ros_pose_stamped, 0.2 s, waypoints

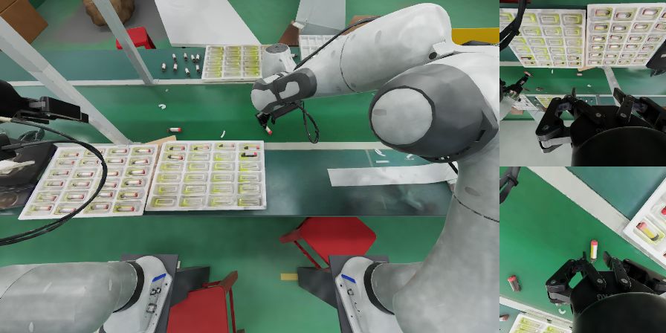R 626 -77 43, -1 0 -100, -53 85 0, 44. L 348 424 393, 46 1 -89, -1 100 1, 88. Camera 63 -2 708, 45 2 -89, 0 -100 -2
right_pose: {position: {x: 0.6260, y: -0.0769, z: 0.0430}, orientation: {x: 0.277, y: -0.961, z: 0.002, w: 0.003}}
right_gripper: {position: 0.0443}
left_pose: {position: {x: 0.3480, y: 0.4240, z: 0.3926}, orientation: {x: -0.005, y: 0.971, z: 0.004, w: 0.237}}
left_gripper: {position: 0.0876}

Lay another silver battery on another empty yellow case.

right_pose: {position: {x: 0.6261, y: -0.0741, z: 0.0335}, orientation: {x: 0.276, y: -0.961, z: 0.000, w: 0.002}}
right_gripper: {position: 0.0440}
